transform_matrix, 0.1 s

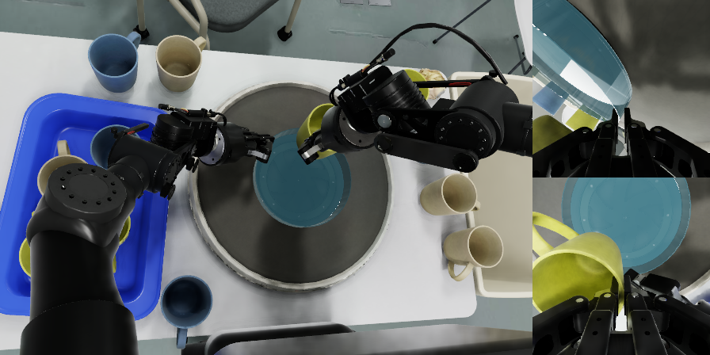R 372 -48 193, 13 5 -99, -64 76 -5, 7. L 408 4 66, 28 -75 -60, 57 63 -53, 9. Camera 149 207 874, 21 -24 -95, 0 -97 24
right matrix: -0.754 -0.643 0.131 0.372 -0.643 0.764 0.050 -0.048 -0.132 -0.046 -0.990 0.193; gripper: 0.007
left matrix: -0.776 0.568 0.276 0.408 0.196 0.632 -0.749 0.004 -0.600 -0.527 -0.602 0.066; gripper: 0.009

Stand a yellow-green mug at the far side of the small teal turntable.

right matrix: -0.758 -0.641 0.120 0.368 -0.639 0.767 0.053 -0.047 -0.126 -0.037 -0.991 0.153; gripper: 0.000
left matrix: -0.776 0.568 0.275 0.409 0.196 0.632 -0.750 0.003 -0.600 -0.528 -0.602 0.066; gripper: 0.004
